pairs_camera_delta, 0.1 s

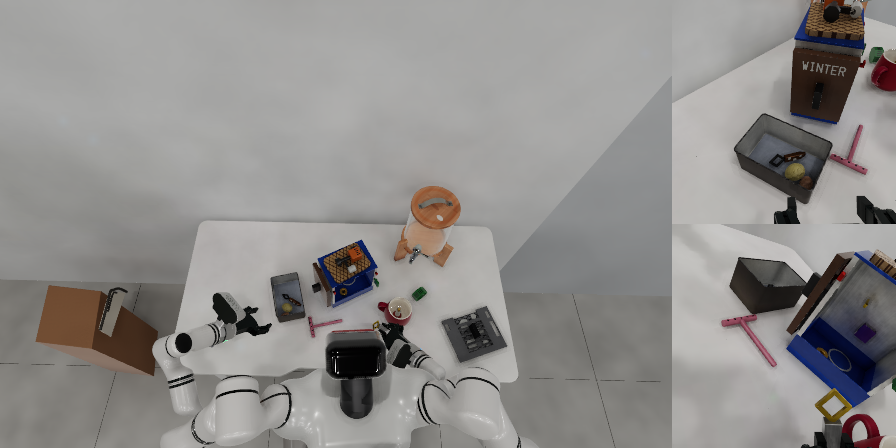R 156 340 1316, -42 -25 88, 49 -87 -1, 16. L -234 293 1258, 47 1 88, 68 64 -37, 62. Camera 1396, 0 -50 -87

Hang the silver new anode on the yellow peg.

R: position x=-21 y=-13 z=+2 rotation rx=-0.3 ry=-4.3 rz=+8.9 grip=-16
